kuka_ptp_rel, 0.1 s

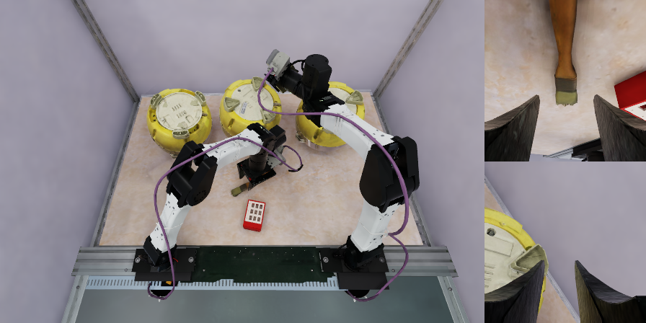R joints 21 109 90 16 -23 -37, 537 -47 319, 71 70 -4, 59 -57 57, 30. L joints -47 129 105 -69 -1 12, 270 32 41, -4 6 -100, -86 -52 0, 55. Camera -109 19 852, 50 3 -87, 1 -100 -4

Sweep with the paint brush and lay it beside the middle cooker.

R: GRIP(29.6)
L: PTP_REL {A1 0.09, A2 0.20, A3 -0.32, A4 0.52, A5 0.01, A6 0.08}
L: GRIP(55.0)
